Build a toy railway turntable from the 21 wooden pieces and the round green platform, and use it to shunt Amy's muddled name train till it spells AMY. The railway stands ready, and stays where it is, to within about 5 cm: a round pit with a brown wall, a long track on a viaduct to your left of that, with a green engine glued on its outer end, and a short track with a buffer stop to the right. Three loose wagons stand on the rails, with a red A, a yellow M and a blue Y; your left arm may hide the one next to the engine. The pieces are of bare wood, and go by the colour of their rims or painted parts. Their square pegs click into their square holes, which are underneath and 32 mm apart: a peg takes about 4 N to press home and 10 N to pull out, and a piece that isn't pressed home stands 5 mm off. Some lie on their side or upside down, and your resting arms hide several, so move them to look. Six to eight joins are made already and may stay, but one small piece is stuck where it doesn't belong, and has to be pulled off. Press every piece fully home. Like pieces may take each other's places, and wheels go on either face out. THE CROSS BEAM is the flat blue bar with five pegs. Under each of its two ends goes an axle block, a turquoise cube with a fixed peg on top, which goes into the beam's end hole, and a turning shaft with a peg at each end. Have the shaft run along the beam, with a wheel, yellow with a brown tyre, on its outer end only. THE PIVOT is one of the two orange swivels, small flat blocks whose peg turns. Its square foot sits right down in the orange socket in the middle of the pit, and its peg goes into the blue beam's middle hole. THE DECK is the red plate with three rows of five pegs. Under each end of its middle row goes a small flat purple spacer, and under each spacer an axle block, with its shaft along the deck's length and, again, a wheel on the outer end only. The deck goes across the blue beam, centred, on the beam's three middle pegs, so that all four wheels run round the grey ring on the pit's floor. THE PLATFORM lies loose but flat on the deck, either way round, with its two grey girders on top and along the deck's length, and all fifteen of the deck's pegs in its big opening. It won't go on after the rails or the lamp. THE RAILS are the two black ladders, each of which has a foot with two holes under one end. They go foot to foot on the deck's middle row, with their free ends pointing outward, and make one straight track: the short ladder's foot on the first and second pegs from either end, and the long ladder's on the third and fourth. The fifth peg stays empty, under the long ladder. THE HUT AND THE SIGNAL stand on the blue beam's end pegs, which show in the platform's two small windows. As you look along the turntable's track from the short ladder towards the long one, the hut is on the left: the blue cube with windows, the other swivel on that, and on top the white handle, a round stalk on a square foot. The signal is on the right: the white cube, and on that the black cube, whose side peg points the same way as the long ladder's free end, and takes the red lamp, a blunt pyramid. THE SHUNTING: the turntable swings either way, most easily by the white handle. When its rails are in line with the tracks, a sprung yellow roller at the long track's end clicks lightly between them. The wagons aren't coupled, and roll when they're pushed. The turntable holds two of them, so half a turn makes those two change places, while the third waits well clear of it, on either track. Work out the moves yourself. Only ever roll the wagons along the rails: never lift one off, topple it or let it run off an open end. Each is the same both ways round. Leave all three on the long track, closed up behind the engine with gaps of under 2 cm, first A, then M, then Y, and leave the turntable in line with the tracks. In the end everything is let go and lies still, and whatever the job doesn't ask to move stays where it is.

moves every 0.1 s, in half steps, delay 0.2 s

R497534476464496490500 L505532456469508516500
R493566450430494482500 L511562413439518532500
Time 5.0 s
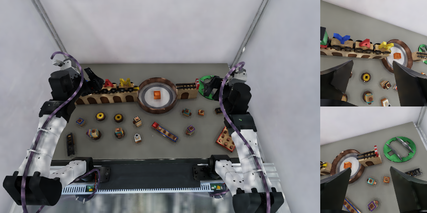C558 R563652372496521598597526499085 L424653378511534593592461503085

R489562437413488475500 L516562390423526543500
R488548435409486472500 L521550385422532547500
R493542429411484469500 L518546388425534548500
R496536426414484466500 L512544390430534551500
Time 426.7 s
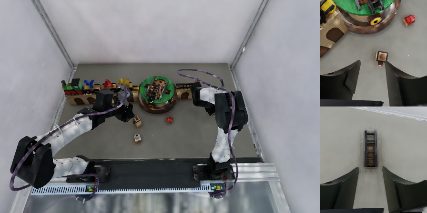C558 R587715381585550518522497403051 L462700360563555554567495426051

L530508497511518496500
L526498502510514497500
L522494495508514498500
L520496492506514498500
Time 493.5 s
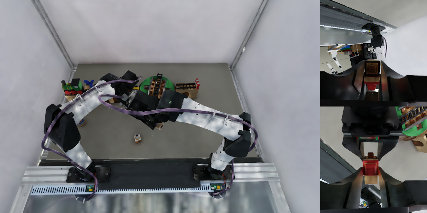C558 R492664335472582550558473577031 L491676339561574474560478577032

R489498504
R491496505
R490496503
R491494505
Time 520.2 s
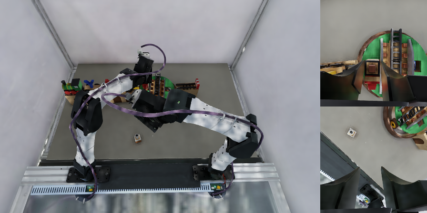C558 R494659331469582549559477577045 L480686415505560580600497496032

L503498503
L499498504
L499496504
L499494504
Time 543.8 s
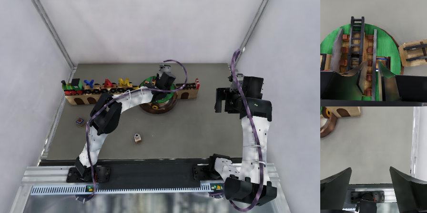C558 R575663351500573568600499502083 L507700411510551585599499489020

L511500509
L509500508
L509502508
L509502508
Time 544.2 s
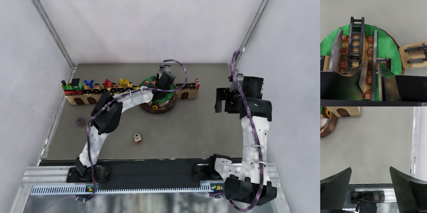C558 R575663351500573568600499502083 L507700412510551585599499489020

L508502506
L506502505502502499494
L503498503502502499494
L503498501503500501481
L500498500501500502485
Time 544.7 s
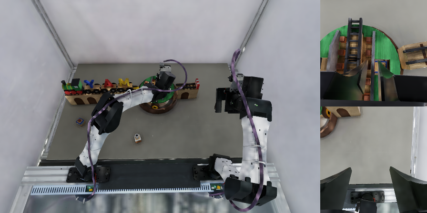C558 R575663351500573568600499502083 L508701413512551585599498488015

L499500498501500502492
L499500498500500500494
L499500498500500500494
L499500498500500500494
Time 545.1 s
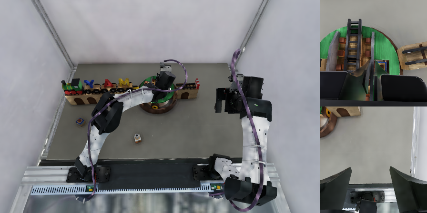C558 R575663351500573568600499502083 L508700413512550586599498487007

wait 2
L506498498502508499494
L513494500501516497494
L517494495503528497494
L520492490503538497494
L522490483505552494494
L524490476503562495494
L522492470503572497494
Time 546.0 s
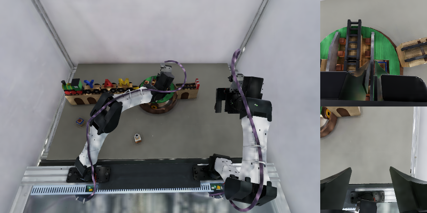C558 R575663351500573568600499502083 L509700412520550584597500477007

L522494464501580497494
L518496457501586497494
L514498452501590497494
L509502447499592498494
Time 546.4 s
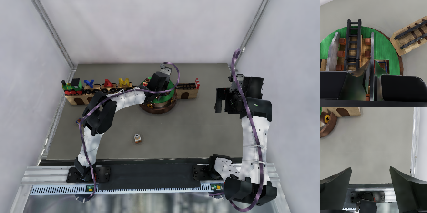C558 R575663351500573568600499502083 L509700409543551575586500450007

L504504444499594498494
L499506442499592498494
L492508440497592499494
L489510443497586499494
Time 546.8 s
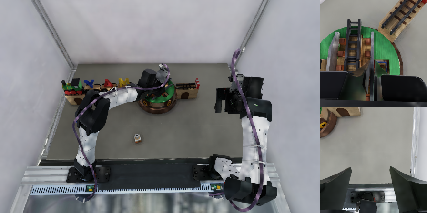C558 R575663351500573568600499502083 L508700405568551553562498422007

L485510444496582499494
L485508450494574500494
L484508455494568500494
L486506462494556500494
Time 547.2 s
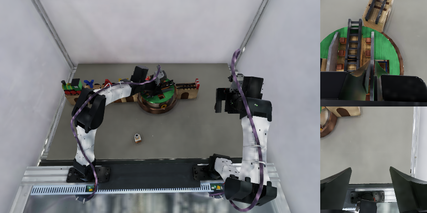C558 R575663351500573568600499502083 L505700402582550528532499405007

L486504469493548498494
L492502480495534497494
L495498489497524497494
L497498490497514497494
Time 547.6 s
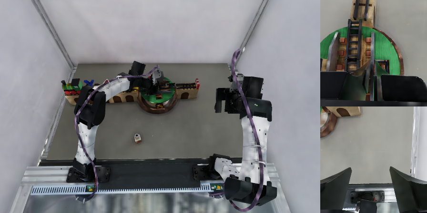C558 R575663351500573568600499502083 L503700400586550509512499401007

L500498492497510497494
L500498492497508497494
L500498492497506497494
L500498492497506497494
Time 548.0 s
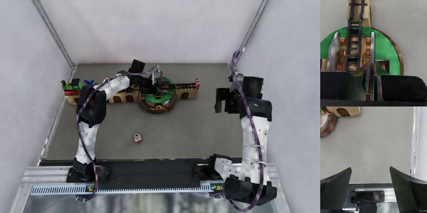C558 R575663351500573568600499502083 L503700400586550506508499400007

L500498492497506497494
L500498492497506497494
L502498493497504499494
L502498493
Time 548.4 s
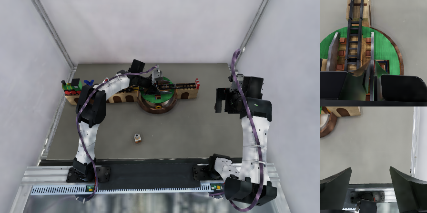C558 R575663351500573568600499502083 L503700400586550505507499400007

L502498493
L502500493
L502500493
L503500495
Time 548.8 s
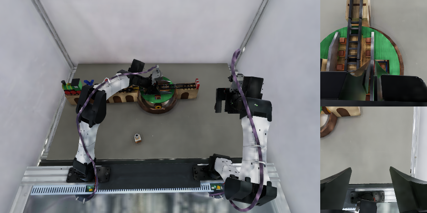C558 R575663351500573568600499502083 L503700400587550504506499400007

L501500496
L503500495
L501500496
L501500496
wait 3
L499500498498500501514
L500500500500500500507
L499500498500500500506
L497504497499500503500
L484488497
L473472494497500505500
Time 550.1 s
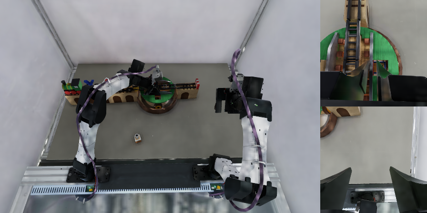C558 R575663351500573568600499502083 L503700399587549503505498400014

L467454494
L460438492
L456430495501498502500
L453422496503496503500
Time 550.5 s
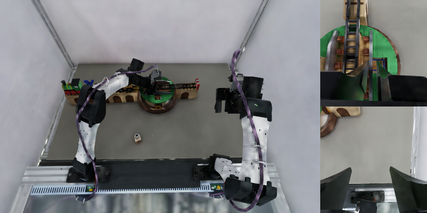C558 R575663351500573568600499502083 L500699398586551501505495400014

L449420465502490512500
L446422433500486521500
L442436388497482532512
L435456363496476541512
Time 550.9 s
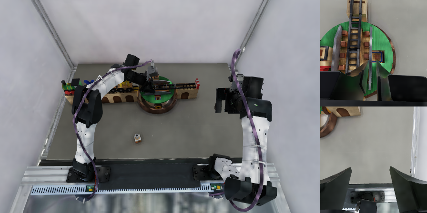C558 R575663351500573568600499502083 L494690396585553503507493401014

L437490346495474545523
L435518344493472546515
L426546357495470545523
L420562372499468544513
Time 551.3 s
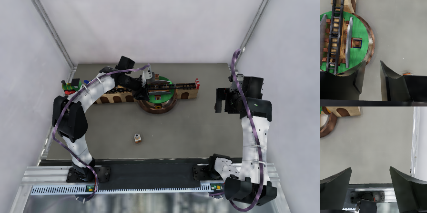C558 R575663351500573568600499502083 L486683372576565506515493401039

L420580384503468543509
L423590394506470540500
L429596413511472534500
L436598430513476529500
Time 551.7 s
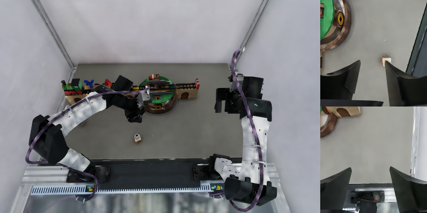C558 R575663351500573568600499502083 L476694347561579508524491403051

L458582461515480521500
L481566487516486512500
L501552510513488508500
L509548516511492507500
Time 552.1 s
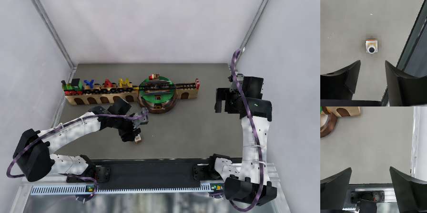C558 R575663351500573568600499502083 L468708334550586510529494405051

L508534519510494505500
L503526518510494505500
L497516516509492503500
L497510516509492503500
